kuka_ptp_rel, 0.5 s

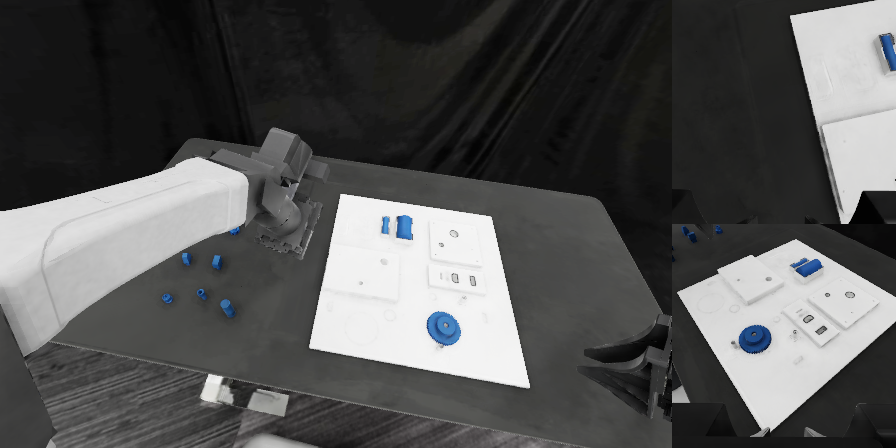R joints -38 94 67 -65 -54 -91, 287 -334 116, 48 64 -59, 79 -61 -2, 30. L joints -14 108 83 -39 0 -2, 404 145 82, 43 -11 -90, -21 -98 2, 40. Camera 128 34 548, 61 6 -79, 17 -98 5

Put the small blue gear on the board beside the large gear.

L: PTP_REL {A1 16.04, A2 5.66, A3 7.13, A4 0.30, A5 0.66, A6 0.34}
L: GRIP(40.8)
